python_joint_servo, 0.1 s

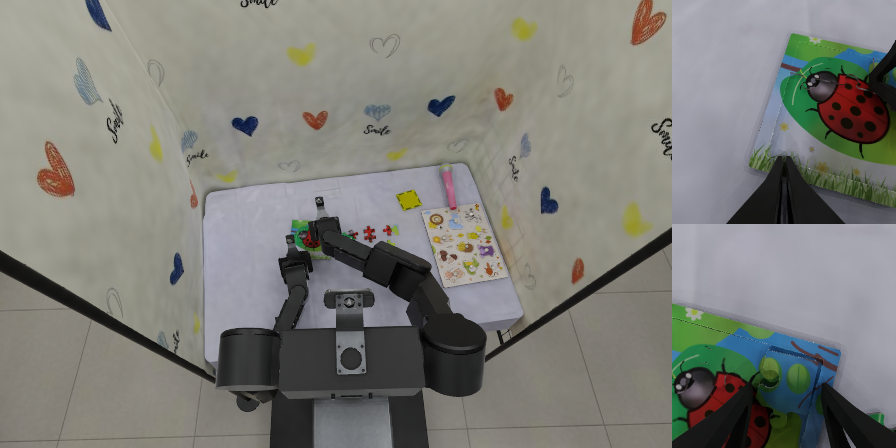R joints -46 -3 69 -65 -44 -49 60, 520 61 20, 44 9 -90, 18 -98 -1, 50. L joints 2 -6 -22 100 1 33 -56, 427 158 17, 71 10 -69, 16 -99 2, 3. Camera -158 18 1271, 49 0 -87, -4 -100 -2
right.servo_j([-0.798, -0.045, 1.210, -1.143, -0.767, -0.859, 1.049])
right.gripper.move(0.050)
left.servo_j([0.042, -0.103, -0.387, 1.754, 0.024, 0.569, -0.972])
left.gripper.move(0.003)

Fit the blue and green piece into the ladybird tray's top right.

right.servo_j([-0.806, -0.041, 1.210, -1.157, -0.763, -0.860, 1.054])
right.gripper.move(0.051)
left.servo_j([0.037, -0.119, -0.381, 1.751, 0.015, 0.570, -0.974])
left.gripper.move(0.002)
